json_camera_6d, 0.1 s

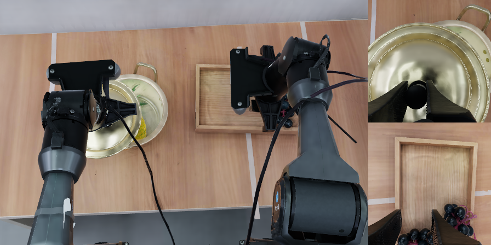R 142 -49 864, -19 22 96, 1 -97 23, 36. L -168 -18 820, -3 0 100, 100 -9 3, 23. Camera 904, 0 -34 -94
{"right": {"position": [0.142, -0.049, 0.864], "rotation": [-0.982, -0.053, -0.179, 0.011, -0.974, 0.226], "gripper": 0.036}, "left": {"position": [-0.168, -0.018, 0.820], "rotation": [-0.086, -0.996, -0.003, 0.996, -0.086, 0.030], "gripper": 0.023}}

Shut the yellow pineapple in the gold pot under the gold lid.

{"right": {"position": [0.142, -0.042, 0.870], "rotation": [-0.988, -0.052, -0.148, 0.015, -0.969, 0.247], "gripper": 0.035}, "left": {"position": [-0.159, -0.024, 0.824], "rotation": [-0.081, -0.997, -0.004, 0.996, -0.081, 0.028], "gripper": 0.012}}
